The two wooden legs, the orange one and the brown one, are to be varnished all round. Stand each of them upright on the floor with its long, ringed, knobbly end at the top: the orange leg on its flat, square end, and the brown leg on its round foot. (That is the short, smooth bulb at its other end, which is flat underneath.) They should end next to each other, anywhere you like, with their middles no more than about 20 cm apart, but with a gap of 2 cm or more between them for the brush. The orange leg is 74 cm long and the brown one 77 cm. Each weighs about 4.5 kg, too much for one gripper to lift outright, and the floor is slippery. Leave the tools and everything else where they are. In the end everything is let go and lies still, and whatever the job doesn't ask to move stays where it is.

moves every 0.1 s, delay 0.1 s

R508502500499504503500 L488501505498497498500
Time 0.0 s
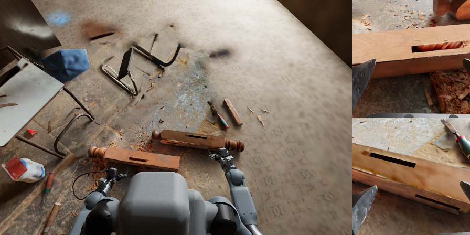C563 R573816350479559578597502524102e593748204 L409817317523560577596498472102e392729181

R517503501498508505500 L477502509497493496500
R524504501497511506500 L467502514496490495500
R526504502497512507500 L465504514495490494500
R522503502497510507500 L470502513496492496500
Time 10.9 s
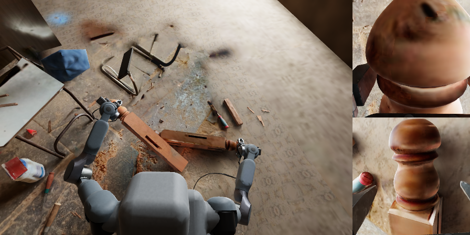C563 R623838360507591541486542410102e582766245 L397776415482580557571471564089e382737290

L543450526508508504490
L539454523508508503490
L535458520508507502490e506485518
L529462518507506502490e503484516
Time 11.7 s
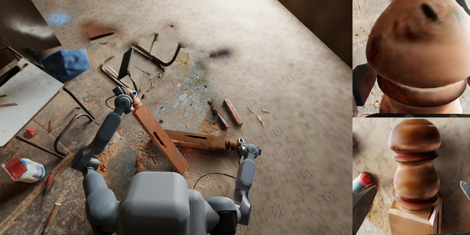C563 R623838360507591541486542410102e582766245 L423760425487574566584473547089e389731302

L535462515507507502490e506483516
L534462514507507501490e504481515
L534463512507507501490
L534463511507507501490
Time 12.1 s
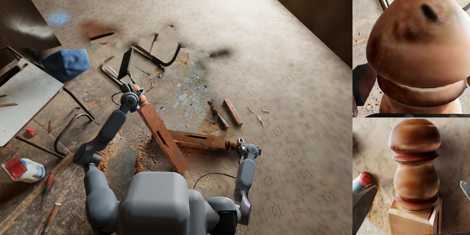C563 R623838360507591541486542410102e582766245 L435754428491571569588474539089e392728307

L535463511507507501490
L536463509507507501490
L536463507508507501490e505483513
L535464506508507501490e503481512
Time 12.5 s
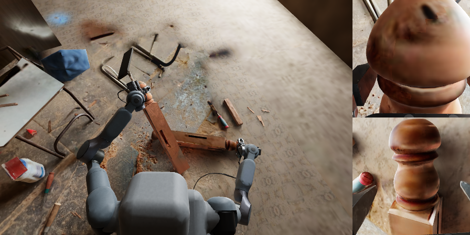C563 R623838360507591541486542410102e582766245 L447748430495568573592475530089e396726311

L536464504507507501490
L537463503507507501490
L536464502507507500490
L536464499507508500490
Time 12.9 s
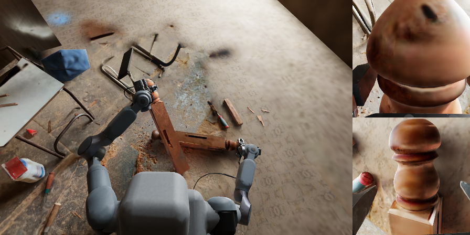C563 R623838360507591541486542410102e582766245 L460742430500565576595476521089e398722314

L537464497508508500490e504483509
L537464497508508500490e503482510
L536464494507508500490
L534464492507507500490
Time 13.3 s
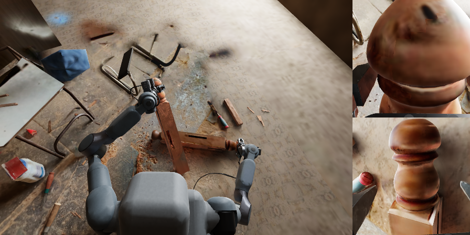C563 R623838360507591541486542410102e582766245 L472736428506561579597477511089e400719316

L533464491508507500490
L534464489508507500490
L534465487508507500490e503484507
L532466487508507500490e502482507
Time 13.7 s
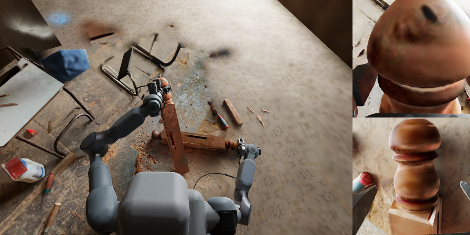C563 R623838360507591541486542410102e582766245 L483730423511557581598479501089e402717318

L532467485508508500490
L528469486507507500490
L526471487507506500490
L517475493506504499490
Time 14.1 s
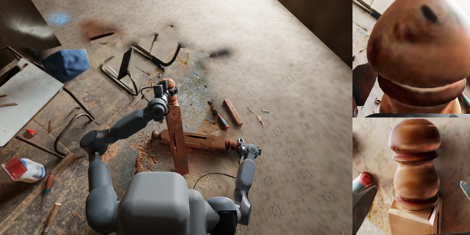C563 R623838360507591541486542410102e582766245 L493724417518553583598480492089e402714319

L513478494505503499490
L512478494505503499490e498487503
L514478493505503499490e498485504
L512479494504503499490
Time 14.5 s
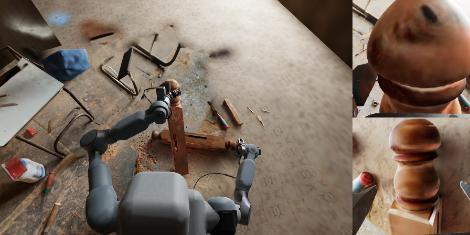C563 R623838360507591541486542410102e582766245 L497722414520551584598481488089e403712320

L510480496504503499490
L509481496504503499490
L509481496504502499490
L508481496504502499490
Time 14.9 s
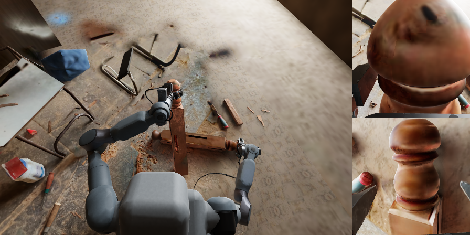C563 R623838360507591541486542410102e582766245 L499721412522550584597482485089e402711320

L508481497504502499490
L507482498504502499490e498489502
L506483500504501499490e498489502
L504484501503501499490
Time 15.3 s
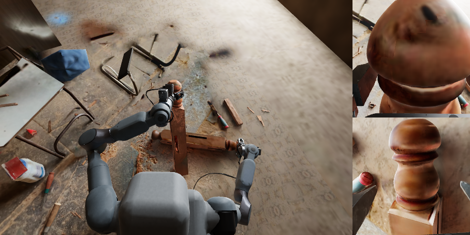C563 R623838360507591541486542410102e582766245 L501720411523549584597482484089e402710321

L503485501503501499490
L502485501503501498490
L502485502503500498490
L502485502503500499490
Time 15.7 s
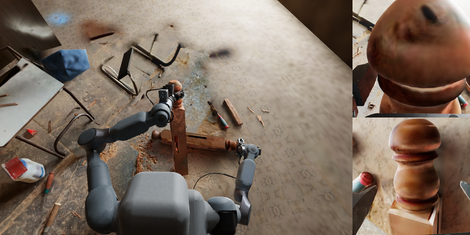C563 R623838360507591541486542410102e582766245 L501720411524549584597482483089e402709321

L502485502503500499490
L502485502503500499490
L504483498503501499490
L505481494504501499490
L508477487506502499490
L510475483506503499490
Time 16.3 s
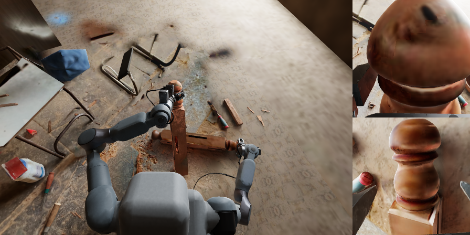C563 R623838360507591541486542410102e582766245 L502718408524548585597483483089e401709320

L512473477507505498490
L512471473508507497490
L512470469509509496490
L512471467509511496490
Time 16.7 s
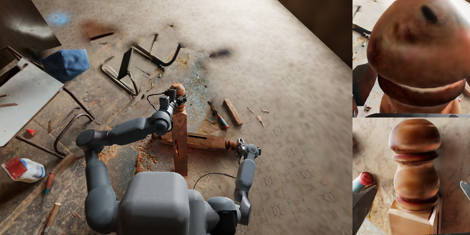C563 R623838360507591541486542410102e582766245 L507713398532542585595483473089e398709319

L508475474507509496490
L506476474507511495490
L505476470507513494490
L503479478506509496490
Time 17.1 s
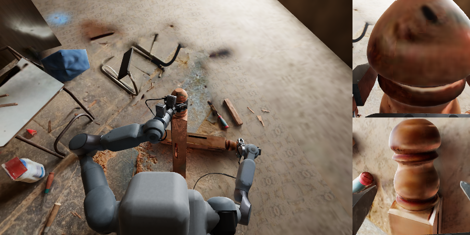C563 R623838360507591541486542410102e582766245 L510709386547534581588481457089e390710314

L504480477506510496490
L503479473506513495490
L501479467507515494490
L500480467507516494490e470505471
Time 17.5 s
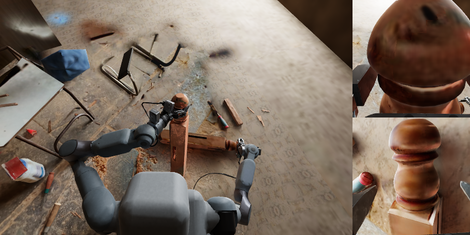C563 R623838360507591541486542410102e582766245 L512705375562527573578480441089e380710305

L498482469506516494490
L496484471506515495490
L495485471506515495490
L495486470506515495490
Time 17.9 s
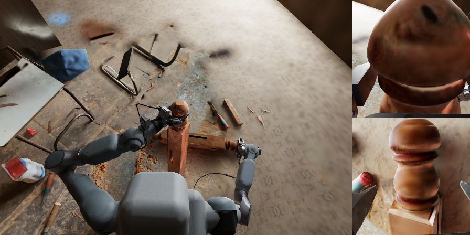C563 R623838360507591541486542410102e582766245 L512702361580519558560480423089e369710293

L493488472505514495490
L492489472505515496490
L491490472505515496490
L490491474505515496490e487498477
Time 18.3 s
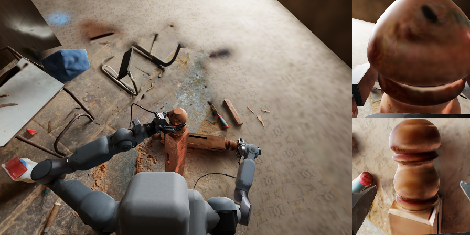C563 R623838360507591541486542410102e582766245 L510699348591512539540483410089e361708281

L489492474505515496490e489499479
L488493473505514496490
L487494472505513496490
L488495469506513497490
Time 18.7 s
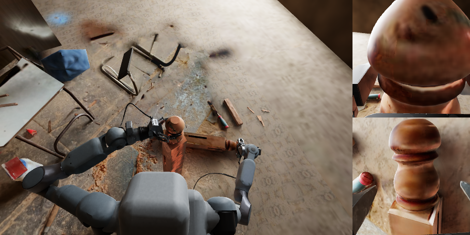C563 R623838360507591541486542410102e582766245 L506698335598505518519487403089e357706273

L491496480504508498490
L492497480504505498490
L492498476505505498490
L495498479504504499490
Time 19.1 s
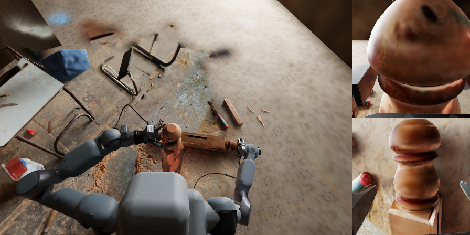C563 R623838360507591541486542410102e582766245 L503698324600502507508493401089e355704268

L495499485503502499490
L495499485503501499490
L496499484503501499490
L498499491
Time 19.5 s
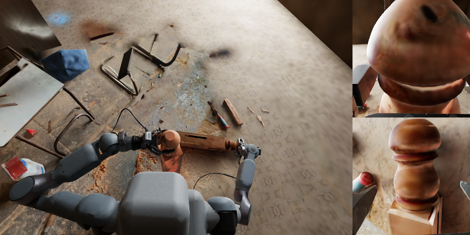C563 R623838360507591541486542410102e582766245 L502698318600502505505497400089e353701263

L498499494502499500490
L498499493
L498499493502500499490
L498499495e499500494
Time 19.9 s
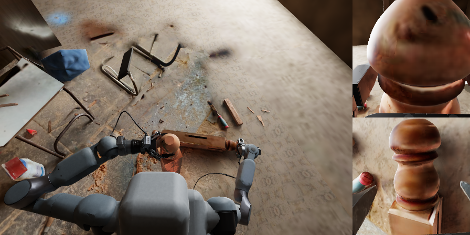C563 R623838360507591541486542410102e582766245 L501698314600502505505499400089e352699259

L499499497
L498499497501499500490
L498499496
L498499497501499499490
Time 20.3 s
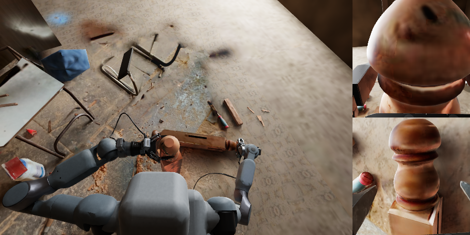C563 R623838360507591541486542410102e582766245 L501698312600501505505500400089e351699257

L499499498
hold
hold
hold
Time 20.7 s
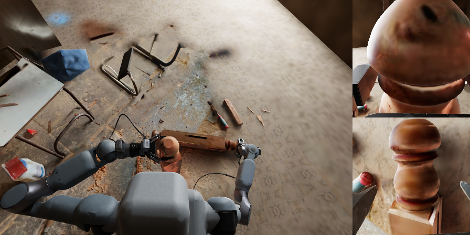C563 R623838360507591541486542410102e582766245 L501698312600501506506500400089e351698256

hold
L500499500501500500514
L500499500501500500514
L500499500500500500512
L500501501500500501505
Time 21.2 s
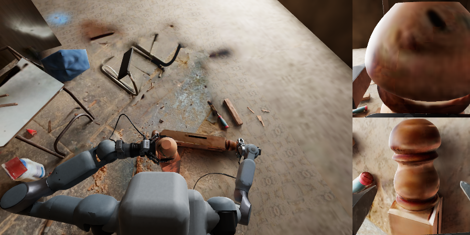C563 R623838360507591541486542410102e582766245 L501698311600500506506501400101e351698256

hold
hold
hold
L493501501
L486500501
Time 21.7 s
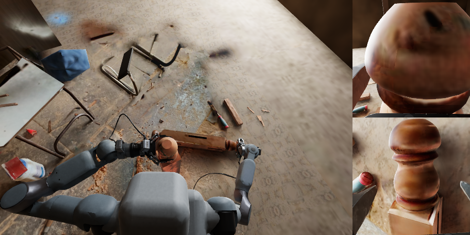C563 R623838360507591541486542410102e582766245 L500698311600501505505502400101e351696254

L476501502
L469501502
L464502503
L462502502
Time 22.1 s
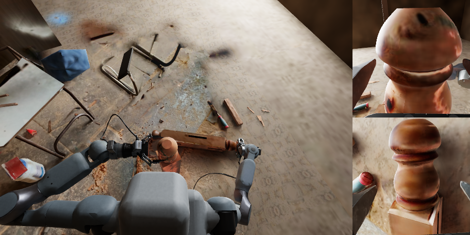C563 R623838360507591541486542410102e582766245 L489697310600501505505502400101e350688245

L469503502
L469503503
L465502502
L468502503
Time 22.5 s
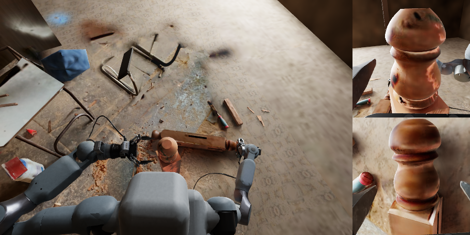C563 R623838360507591541486542410102e582766245 L476697309600501504504502400101e351678234

L471502503
L472502501
L473502503e505481489
L479501503e505483493
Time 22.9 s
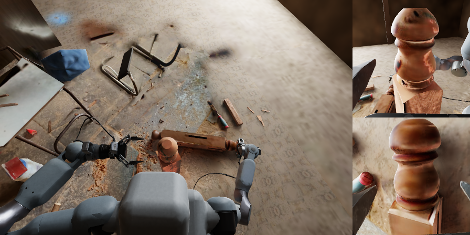C563 R623838360507591541486542410102e582766245 L466697309600501505505502400101e353671227

L483502502
L486501501
L488501502
L490501501
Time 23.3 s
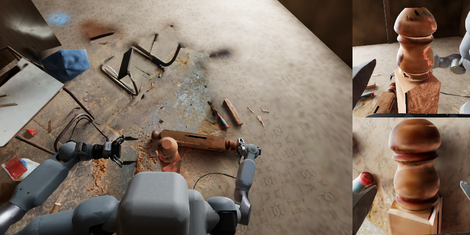C563 R623838360507591541486542410102e582766245 L460697309600501505505502400101e354667225

L491501501
L491501501
L491500501
L491500501
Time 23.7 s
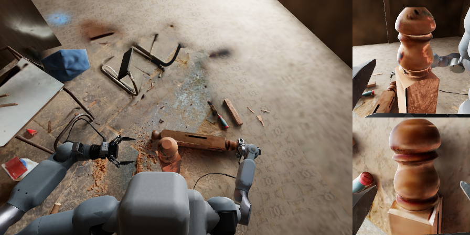C563 R623838360507591541486542410102e582766245 L457697308600501505505502400101e354666224

L495500501
L497500502
hold
hold
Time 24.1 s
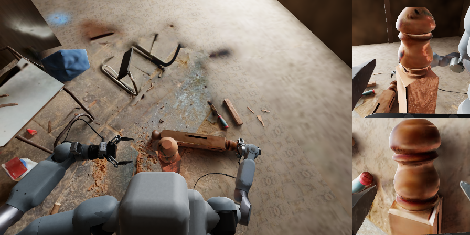C563 R623838360507591541486542410102e582766246 L456697309600501505505502400101e355666224

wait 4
R503512505
R505524510
R504533513
R503533513
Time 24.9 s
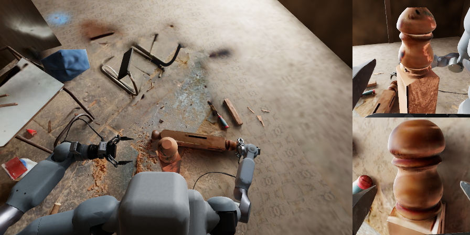C563 R625846363507590542486543411102e582766250 L456697309600501505505501400101e355666224

R501523508
R501519507
R502519509
R500519508
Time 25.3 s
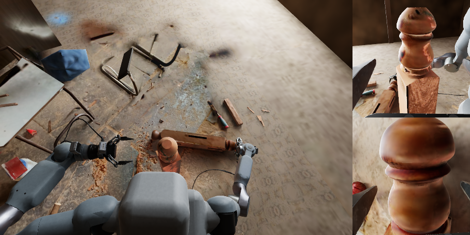C563 R625854367507591542486542411102e582765256 L456697309600501506505501400101e355666224

R499512504
R500509504
R501509505
R500509504
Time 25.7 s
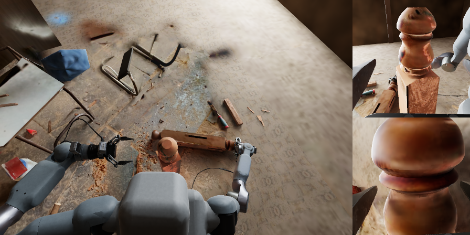C563 R625859369507591542486542410102e582764260 L456697309600501506506501400101e355666224

R500508503
R500507503
R500507504
R500507504
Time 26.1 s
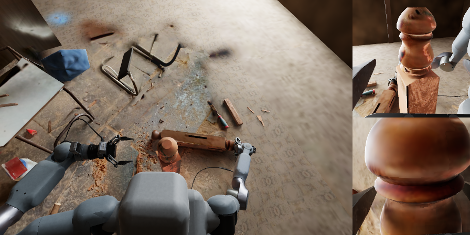C563 R626862370507591541486542410102e582764262 L456697309600501506506501400101e355666224

R500506503
R500503501500500500460
R499501501500500500460
R499500501500500500460
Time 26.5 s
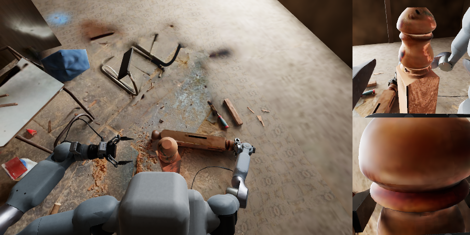C563 R626863370507591541486542410087e582763264 L456697309600501506506501400101e355666224

R499500501500500500460
R499500501500500500460
R499500501500500500460
hold
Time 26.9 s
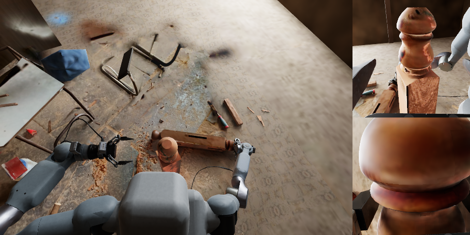C563 R626863370507591541486542410087e582763264 L456697309600501506506501400101e355666224

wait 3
R502496504
R504492508502500499490
R505488512
R507485515504500499490
R508481516504500498490
R508478517504500498490
R508474517504500497490
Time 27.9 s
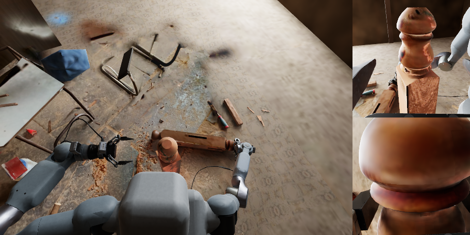C563 R626863370507591541486541410086e581763264 L456697309600501506506501400101e355666224

R508471516504500496490
R508468516504500495490
R508467515504500495490
R508465515504500495490
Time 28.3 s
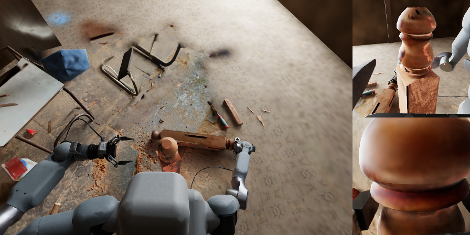C563 R626858370510591540487541410086e581764262 L456697309600501506506501400101e355666224

R507463515504500495490
R507459514504500494490
R506455514504500494490
R505452513504500493490
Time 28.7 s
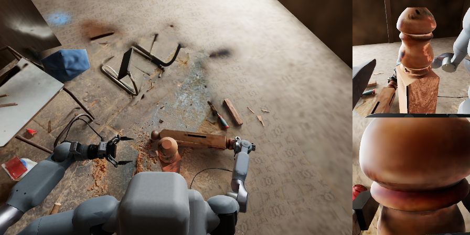C563 R625850369514591539489540409086e581765257 L456697309600501506506501400101e355666224

R504450511505501493490
R502449507505501493490
R501449505505501493490
R500448503508501492490
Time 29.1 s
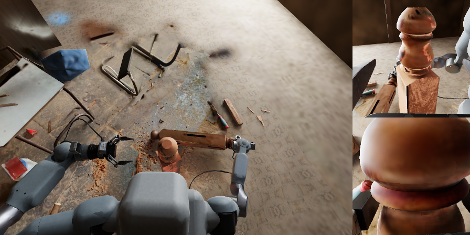C563 R623839366521590538490540409086e580766250 L456697309600501506506501400101e355666224

R498448501511501491490
R496449497515501491490
R495448496518499490490
R494449496520498490490
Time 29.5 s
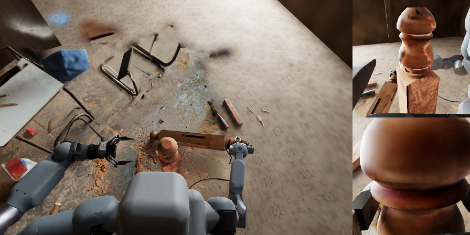C563 R620828360529582549493553415086e576768236 L456697309600501506506501400101e355666224

R494449496520498489490e479500452
R493450495520498489490e479496453
R492451494521498490490
R492452493521497490490
